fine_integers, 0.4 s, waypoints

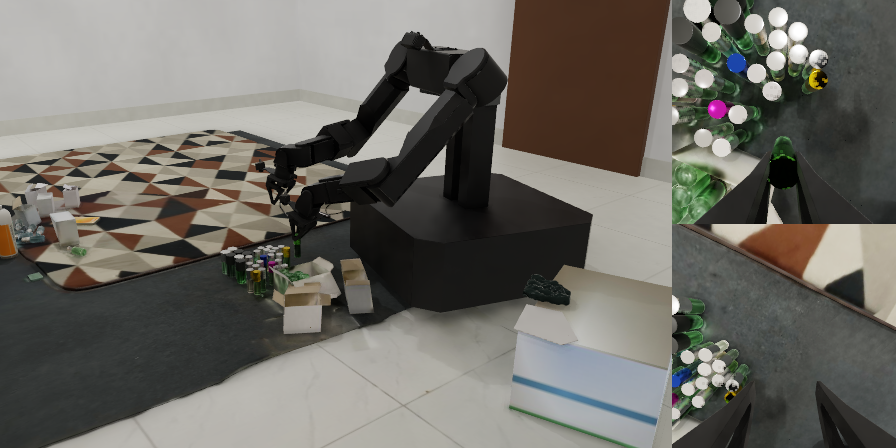R 421 -342 210, 17 -21 -96, -72 -69 2, 48. L 416 -130 148, 24 -32 -92, -81 -58 -1, 18. Camera 954 1681 879, -33 -88 -34, -94 35 0
42112,-34202,21020,27572,-11712,3663,4756,41623,-13038,14762,25834,-13324,5462,1821

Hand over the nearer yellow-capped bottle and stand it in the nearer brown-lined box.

42431,-27837,19474,27809,-11587,3624,3657,42867,-10974,20414,26035,-12539,6004,532
